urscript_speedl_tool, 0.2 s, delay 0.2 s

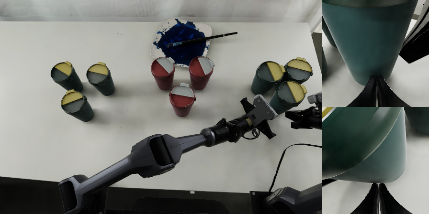R 393 798 291, -51 71 48, 85 35 39, 0. L 330 808 306, 80 41 43, 48 0 -88, 0. Camera 843, -8 92 39, 100 8 0

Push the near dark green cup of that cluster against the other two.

speedl(in_tool([0.002, 0.001, 0.001, 0.00, 0.00, 0.00]), a=5) # right
rq_move(255) # right
speedl(in_tool([0.000, -0.002, 0.000, 0.00, 0.00, 0.00]), a=5) # left
rq_move(255) # left
